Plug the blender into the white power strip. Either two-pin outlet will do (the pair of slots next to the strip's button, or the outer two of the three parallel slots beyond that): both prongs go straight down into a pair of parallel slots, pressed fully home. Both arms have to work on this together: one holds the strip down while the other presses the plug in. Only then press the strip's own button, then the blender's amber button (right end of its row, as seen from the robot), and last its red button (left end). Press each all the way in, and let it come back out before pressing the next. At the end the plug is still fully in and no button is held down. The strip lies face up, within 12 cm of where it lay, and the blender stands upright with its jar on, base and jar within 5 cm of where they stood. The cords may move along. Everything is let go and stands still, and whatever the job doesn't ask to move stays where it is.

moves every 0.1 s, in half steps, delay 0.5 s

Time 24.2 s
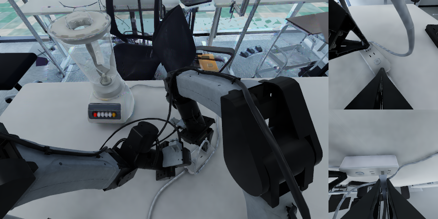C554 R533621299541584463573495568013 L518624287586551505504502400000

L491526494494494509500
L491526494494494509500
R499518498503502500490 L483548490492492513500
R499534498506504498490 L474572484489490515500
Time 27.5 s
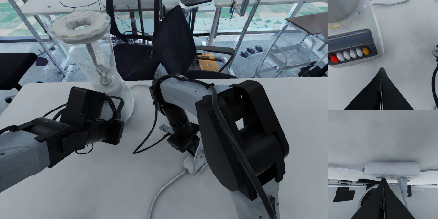C554 R524624293538580454575502566000 L458613315510583554598502480000

R496478501510498503500 L503448542520492491500
R496478501510498503500 L503448542520494491500
R497482502508498501500 L504456534517496493500
R500490500 L504472519511498495500
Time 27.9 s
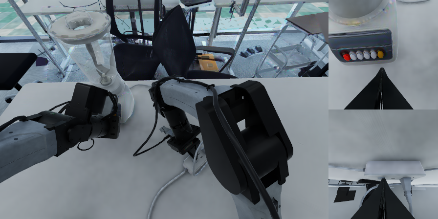C554 R524624291539580454575502566000 L453615318499585553600505493000

L504482509508498497500
L502488506
L502490503
L501492502
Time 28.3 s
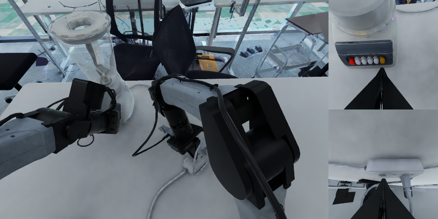C554 R523622291537582456575501566000 L453611322500582558600503496000

L501492502
L500496500
hold
hold
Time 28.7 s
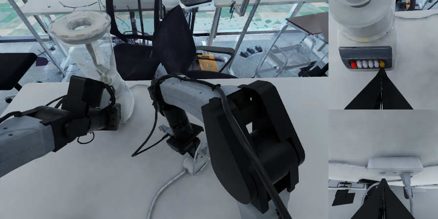C554 R523621291537582457575501566000 L453610323500580560600502497000

hold
hold
R502504499
R503510498
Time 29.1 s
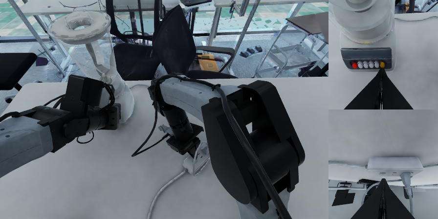C554 R523621291537582457575501566000 L453608323500579561600502498000

R504512495
R504510495
R504512495
R504514495496500498500
R506524491491500494500
R508534490487500492500
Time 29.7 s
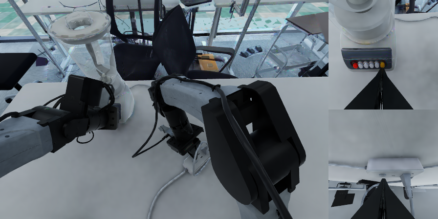C554 R523622291538582458575500566000 L453608324500579561600502498000

R508532490485500493500
R508530490488500494500
R504526492489502495500
R506526491489502495500
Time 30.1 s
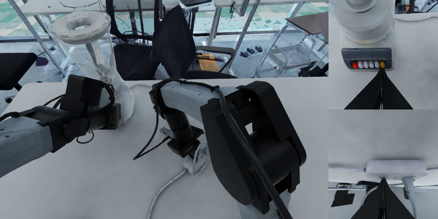C554 R524624290538582457575500567000 L453608324500579561600502498000

R506526491489502495500
R506526491489502495500
R504526492489500495500
R504526492489500495500
